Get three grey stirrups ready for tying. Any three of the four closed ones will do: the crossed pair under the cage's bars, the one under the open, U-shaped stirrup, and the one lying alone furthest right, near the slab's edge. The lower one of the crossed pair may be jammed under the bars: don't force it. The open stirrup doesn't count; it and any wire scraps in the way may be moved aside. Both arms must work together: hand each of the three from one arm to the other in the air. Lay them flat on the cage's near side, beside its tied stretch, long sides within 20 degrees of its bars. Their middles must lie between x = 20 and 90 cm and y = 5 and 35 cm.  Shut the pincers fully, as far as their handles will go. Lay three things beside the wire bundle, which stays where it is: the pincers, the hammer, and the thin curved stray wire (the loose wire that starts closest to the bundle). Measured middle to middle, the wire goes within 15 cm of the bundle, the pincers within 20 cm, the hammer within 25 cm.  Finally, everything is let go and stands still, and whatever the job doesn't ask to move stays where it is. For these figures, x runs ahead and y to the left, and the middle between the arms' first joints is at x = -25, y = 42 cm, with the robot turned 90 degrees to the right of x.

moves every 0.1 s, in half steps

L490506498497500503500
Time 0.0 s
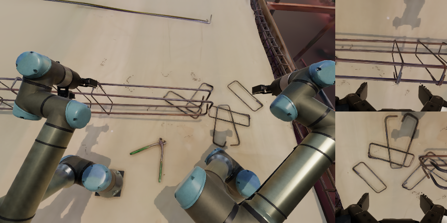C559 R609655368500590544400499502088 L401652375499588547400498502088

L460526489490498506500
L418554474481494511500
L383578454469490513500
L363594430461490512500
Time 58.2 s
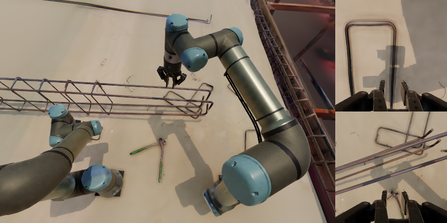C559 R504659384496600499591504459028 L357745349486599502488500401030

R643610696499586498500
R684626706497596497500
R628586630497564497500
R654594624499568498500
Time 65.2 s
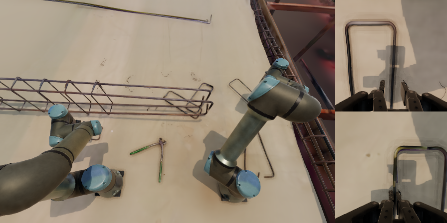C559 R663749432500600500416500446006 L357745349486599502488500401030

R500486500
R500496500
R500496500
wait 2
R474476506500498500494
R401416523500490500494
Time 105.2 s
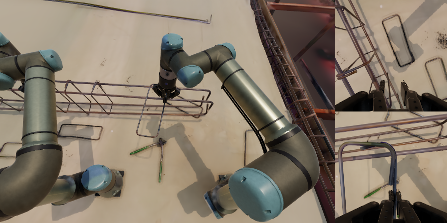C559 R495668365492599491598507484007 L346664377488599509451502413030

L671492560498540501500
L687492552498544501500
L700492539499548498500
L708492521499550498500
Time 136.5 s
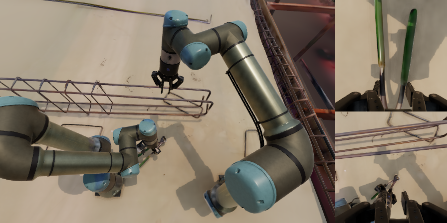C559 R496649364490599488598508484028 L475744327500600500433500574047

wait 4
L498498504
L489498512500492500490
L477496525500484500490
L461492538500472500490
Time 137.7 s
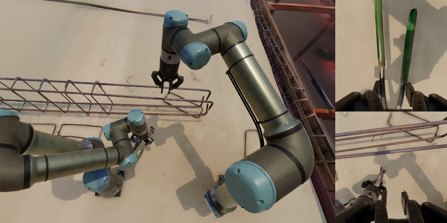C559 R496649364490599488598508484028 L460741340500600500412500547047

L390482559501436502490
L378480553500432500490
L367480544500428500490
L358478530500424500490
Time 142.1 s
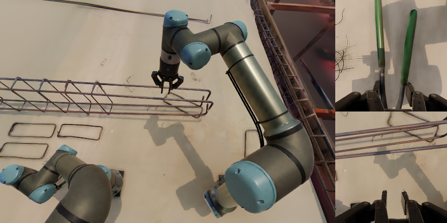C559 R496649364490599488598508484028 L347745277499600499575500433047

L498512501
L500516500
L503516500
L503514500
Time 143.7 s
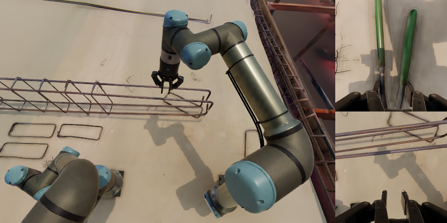C559 R496649364490599488598508484028 L346751277499600500575501433047

L502508499
L502506499
L502508499
L503506500
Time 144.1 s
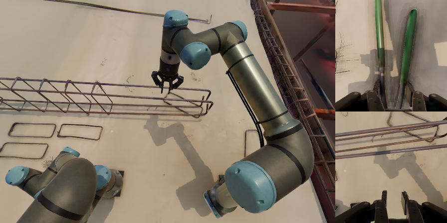C559 R496649364490599488598508484028 L346752277499600500575501433047

L504506499
L503504497
L502502499
hold
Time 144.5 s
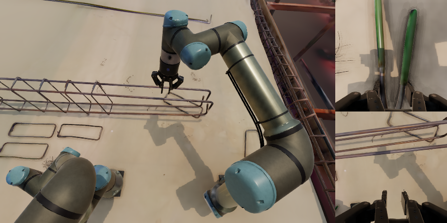C559 R496649364490599488598508484028 L347753277499600499575501433047

hold
hold
L503500500500500500516
L500500500500500500516
L500500500500500500516
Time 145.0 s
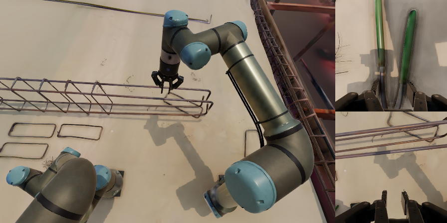C559 R496649364490599488598508484028 L347753277499600499575501433058

L500500500500500500510
hold
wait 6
L500488500
L500476500
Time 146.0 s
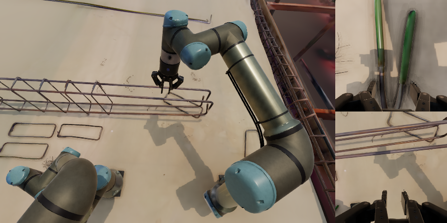C559 R496649364490599488598508484028 L347753277499600499575500433063

L498466501
L498468501
L498478501
L498476501
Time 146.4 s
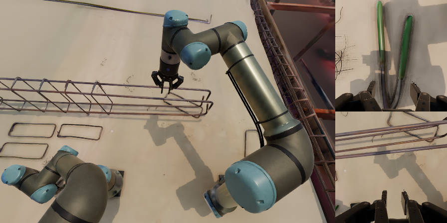C559 R496649364490599488598508484028 L347747277499600499575500433063

L500472500
L497464500
L499466498
L497478500
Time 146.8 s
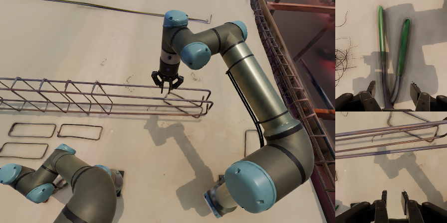C559 R496649364490599488598508484028 L347741277499600499575501433063

L500488500
hold
hold
hold
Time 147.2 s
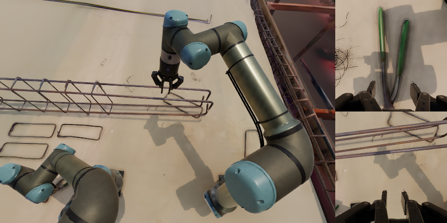C559 R496649364490599488598508484028 L347741277499600499575501433063

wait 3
L497500497500496500500
L495500488500488500500
L492498472500476500500
L488494455500464500500
L485492439500452500500
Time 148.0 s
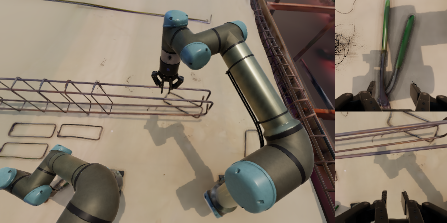C559 R496649364490599488598508484028 L345740271499600499585501447063

L485492423500440500500
L489494410500430500500
L493494396500422500500
L500494382500414500500
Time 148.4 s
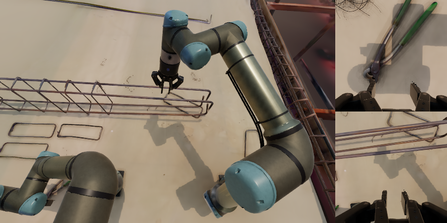C559 R496649364490599488598508484028 L344738254499600499599501490063

L510494369500408500500
L522494359501402502500
L537496349501398502500
L555498344501394502500
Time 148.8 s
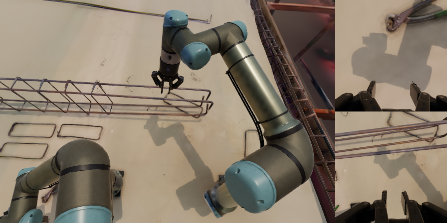C559 R496649364490599488598508484028 L349737228499600499586501551063

L572502343502394499500
L589502344502392499500
L605504349500392500500
L623506357501392502500
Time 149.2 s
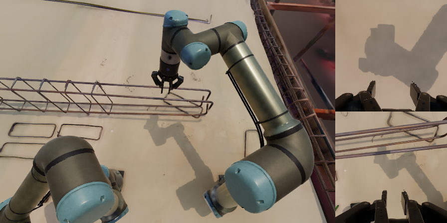C559 R496649364490599488598508484028 L365738199500600499534501594063

L638510369501396502500
L648512381501400502500
L655512399500404500500
L658512414500408500500
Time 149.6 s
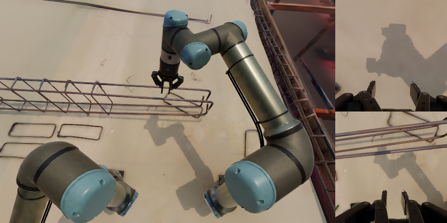C559 R496649364490599488598508484028 L393740178500600500470500596063

L654512431500416500500
L647514445500424500500
L634512461500434500500
L619512473500442500500
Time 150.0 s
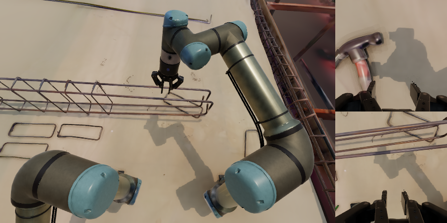C559 R496649364490599488598508484028 L419742169500600500430500571063

L598510483500454500500
L573508488500466500500
L545504494500480500500
L519502497500492500500
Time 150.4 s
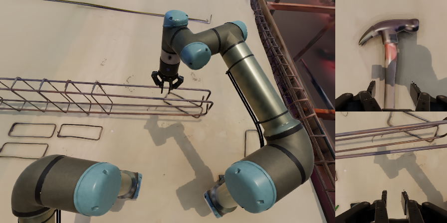C559 R496649364490599488598508484028 L431743167500600500417500556063

L504502499
hold
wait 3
L499508496
L497514490500502500500
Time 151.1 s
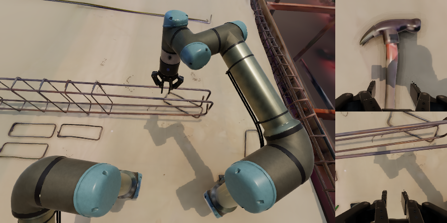C559 R496649364490599488598508484028 L431744166500600500417500556063

L495518488
L495516488500504500500
L494516490
L494514490500504500500
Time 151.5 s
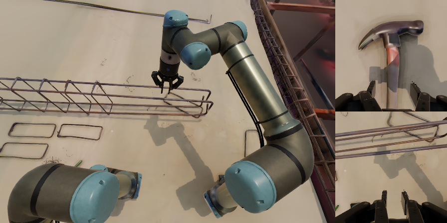C559 R496649364490599488598508484028 L430747164500600500418500557063

L496508493
L499508498
L500510500
L498514501
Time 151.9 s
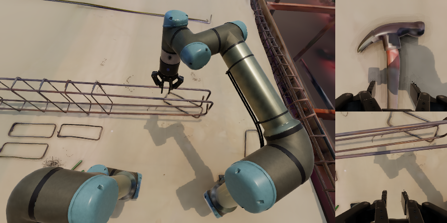C559 R496649364490599488598508484028 L430748163500600500418500558063

L500512503
L500512503
L500510503
L500510503
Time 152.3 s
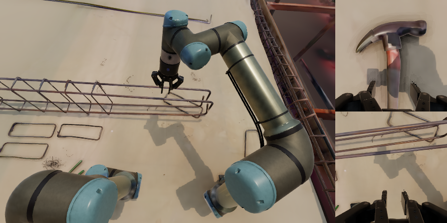C559 R496649364490599488598508484028 L430750163500600500418500558063

L500508503
L500508503
L500508503
L500508503
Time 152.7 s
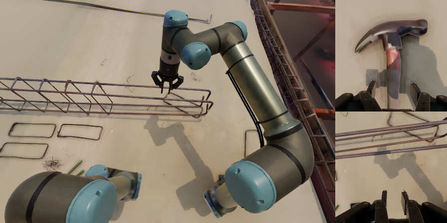C559 R496649364490599488598508484028 L430751163500600500418500558063

L500508503
L500508503
L500508503
L500508503
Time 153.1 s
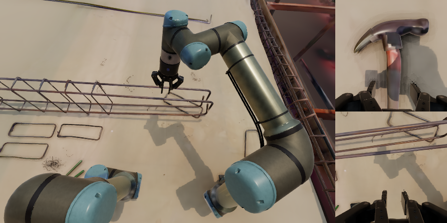C559 R496649364490599488598508484028 L430752163500600500418500558063

L500508503
L500508503
L500508503
L500506503
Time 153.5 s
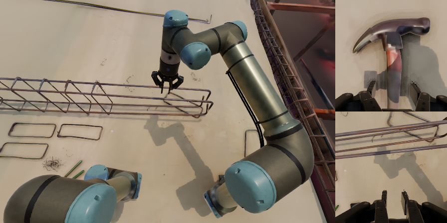C559 R496649364490599488598508484028 L430753163500600500418500558063

L500504503
hold
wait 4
L500500500500500500460
L500500500500500500460
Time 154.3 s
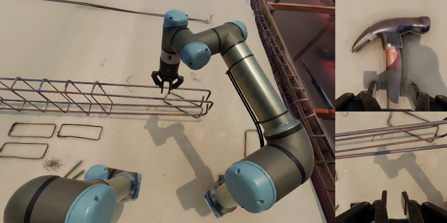C559 R496649364490599488598508484028 L430753163500600500418500558053

L500500500500500500460
L500500500500500500460
L500500500500500500471
L500500500500500500477
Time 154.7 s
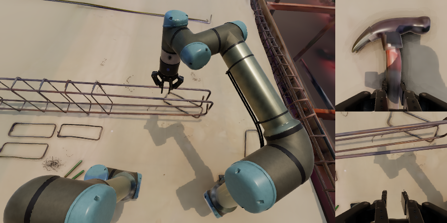C559 R496649364490599488598508484028 L430753163500600500418500558024

L500500500500500500477
L500500500500500500477
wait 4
L500488500
L500476500
L500464500
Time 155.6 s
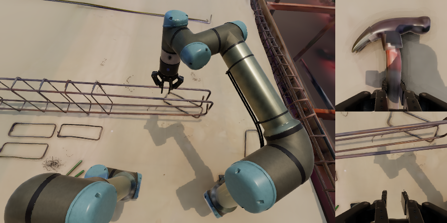C559 R496649364490599488598508484028 L430752164500600500418500558024

L499462496
L499462496
L499462496
L499462496
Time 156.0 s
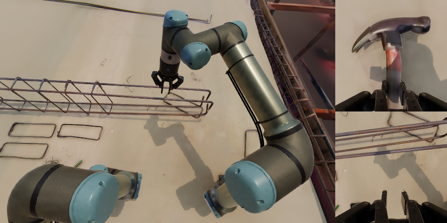C559 R496649364490599488598508484028 L430746164500600500418500558024

L499462496
L499474496
L500486497
L500496497
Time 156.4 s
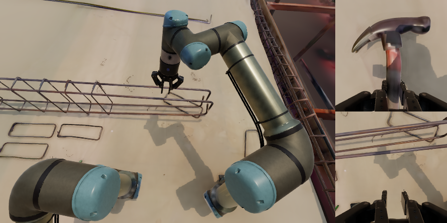C559 R496649364490599488598508484028 L430742164500600500418500558024

L500496497
L500496497
L500496497
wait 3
L493500501500502500490
L472500498500508500490
